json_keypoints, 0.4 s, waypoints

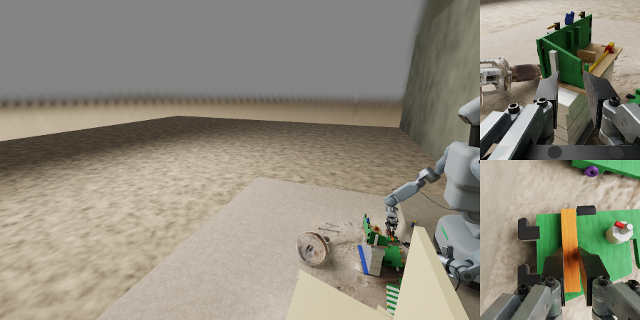R 270 -305 43, -13 48 -87, 97 24 -1, 14. L 289 286 342, 68 -71 -16, -73 -68 -6, 23. Camera 602 1836 1219, 44 -86 -28, -89 -45 0
{"right": {"points": [284.9, -362.8, 147.2, 253.4, -309.3, 43.1, 286.3, -301.2, 42.8]}, "left": {"points": [206.9, 371.2, 361.8, 273.2, 271.1, 340.9, 304.3, 300.3, 343.3]}}

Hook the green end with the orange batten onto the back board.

{"right": {"points": [307.0, -323.5, 214.1, 297.6, -265.9, 108.8, 313.3, -255.2, 115.1]}, "left": {"points": [207.0, 371.2, 362.0, 273.4, 271.2, 341.0, 304.5, 300.4, 343.4]}}
